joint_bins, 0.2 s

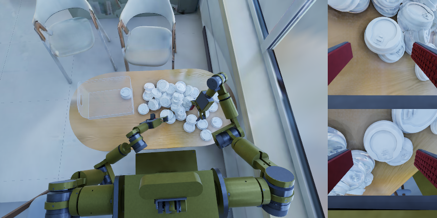R joints -52 101 -110 76 33 -120 -70, 435 -199 66, -29 32 -90, -92 -35 17, 83. L joints -95 -100 156 -113 13 89 -66, 426 18 69, 44 -43 -79, -5 -89 45, 81. Camera 80 12 1234, 33 -1 -94, -5 -100 -1

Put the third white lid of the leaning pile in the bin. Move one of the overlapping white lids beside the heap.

128 128 128 128 129 128 128 255 126 127 127 128 126 129 129 255
